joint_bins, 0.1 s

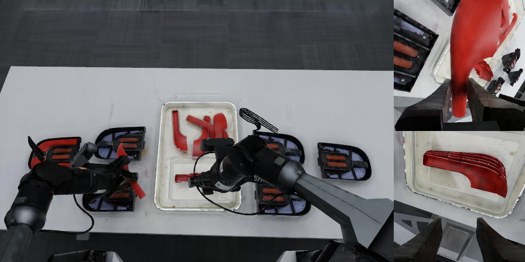R joints 44 89 -61 15 57 28, 182 -34 137, -6 26 -96, 17 -95 -26, 43. L joints 10 64 -33 -45 60 -7, 201 185 150, 22 -55 -80, 47 -66 58, 20. Camera 1 -2 856, 43 1 -90, 0 -100 -2

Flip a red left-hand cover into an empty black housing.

131 131 125 121 130 121 113 131 129 128 132 130 116 0
